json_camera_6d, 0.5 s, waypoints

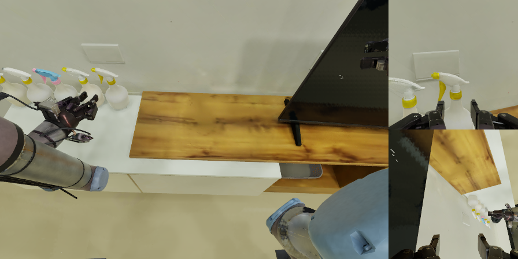R 372 -160 438, -75 -15 65, -53 72 -45, 55. L -375 -116 735, 28 -68 68, 96 27 -12, 40. Camera 1187, 2 -53 -85
{"right": {"position": [0.372, -0.160, 0.438], "rotation": [0.399, 0.683, 0.612, -0.533, 0.716, -0.451], "gripper": 0.055}, "left": {"position": [-0.375, -0.116, 0.735], "rotation": [0.101, -0.679, -0.727, 0.955, 0.271, -0.121], "gripper": 0.040}}

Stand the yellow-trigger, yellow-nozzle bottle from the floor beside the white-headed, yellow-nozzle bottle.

{"done": true}
